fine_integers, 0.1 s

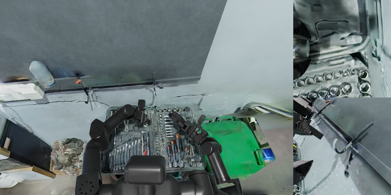R 517 -192 397, 73 69 4, 52 -51 -68, 50. L 547 -10 210, 19 -22 -96, -19 -96 18, 38. Camera -85 -8 1469, 57 -1 -82, -4 -100 -1
51691,-19217,39731,-16838,-46,-12695,5017,54718,-961,20961,29098,-2521,3097,3797

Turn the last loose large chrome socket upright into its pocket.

51825,-18713,39440,-16856,-73,-12720,4980,54801,-1171,22188,29048,-2515,3097,2678
